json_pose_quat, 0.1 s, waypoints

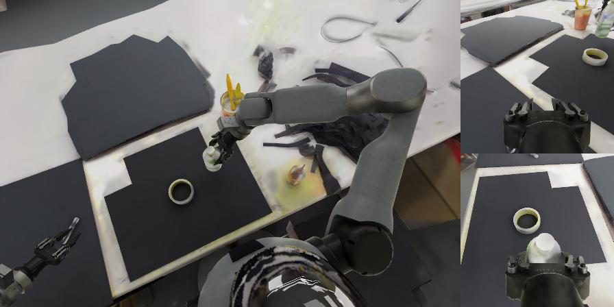R 433 -47 153, 5 52 -85, 100 -9 0, 67. L 389 510 110, 51 -59 -62, -76 -65 0, 39. Camera 99 31 1056, 33 -15 -93, -42 -91 0
{"right": {"position": [0.433, -0.047, 0.153], "rotation": [0.184, -0.711, -0.648, -0.201], "gripper": 0.067}, "left": {"position": [0.389, 0.510, 0.110], "rotation": [0.182, 0.818, -0.375, 0.398], "gripper": 0.039}}

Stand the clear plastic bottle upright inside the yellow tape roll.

{"right": {"position": [0.426, -0.023, 0.156], "rotation": [0.188, -0.705, -0.653, -0.204], "gripper": 0.026}, "left": {"position": [0.389, 0.498, 0.113], "rotation": [0.184, 0.815, -0.377, 0.399]}}
